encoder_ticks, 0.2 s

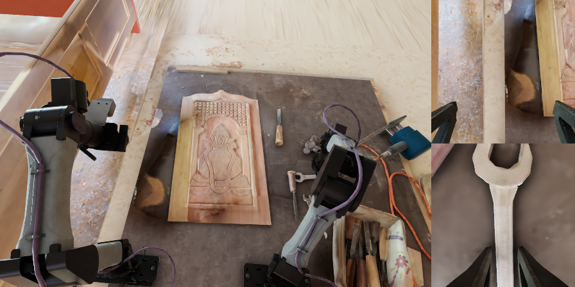R joints -24 123 85 -46 10 58, 371 -428 16, 2 -21 -98, -99 -13 1, 24. L joints 12 75 91 -79 5 10, 276 274 307, 47 0 -88, 0 -100 0, 90. Camera -90 -30 874, 55 2 -83, 7 -100 3
1779,3452,3017,1525,2166,2705,24,2189,2896,3089,1145,2110,2167,90

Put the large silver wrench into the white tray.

1773,3393,3080,1413,2161,2674,0,2189,2896,3089,1145,2110,2167,90
